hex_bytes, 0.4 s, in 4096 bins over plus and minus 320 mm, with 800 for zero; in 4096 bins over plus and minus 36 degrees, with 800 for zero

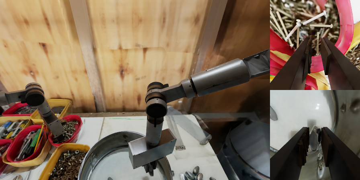R 51 506 237, 0 100 3, 93 -1 36, 20. L -391 568 408, 0 100 0, 74 0 -67, 16. Base. Camera 638, 0 57 82, 100 1 0

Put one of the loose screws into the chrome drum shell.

807713A0A8247BE724FFF800800800800800800C92800800800
